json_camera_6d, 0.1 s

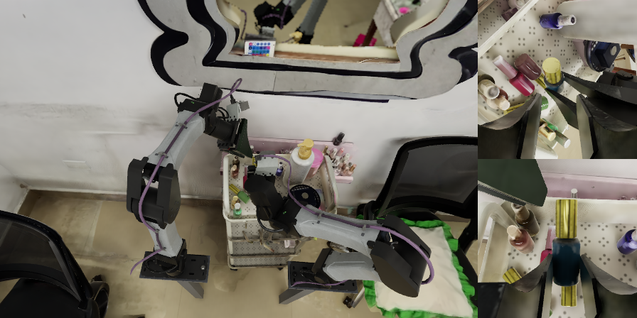R 56 50 876, -10 -62 78, 99 -4 10, 28. L 21 -18 852, 76 31 57, 59 3 -81, 36. Camera 1016, 2 -53 -85
{"right": {"position": [0.056, 0.050, 0.876], "rotation": [0.031, -0.781, -0.624, 0.994, -0.039, 0.098], "gripper": 0.028}, "left": {"position": [0.021, -0.018, 0.852], "rotation": [0.267, -0.951, 0.157, 0.591, 0.033, -0.806], "gripper": 0.036}}

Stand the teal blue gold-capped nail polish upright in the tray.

{"right": {"position": [0.053, 0.041, 0.864], "rotation": [0.073, -0.754, -0.653, 0.993, -0.007, 0.120], "gripper": 0.015}, "left": {"position": [0.023, -0.022, 0.847], "rotation": [0.258, -0.954, 0.153, 0.601, 0.034, -0.799], "gripper": 0.036}}
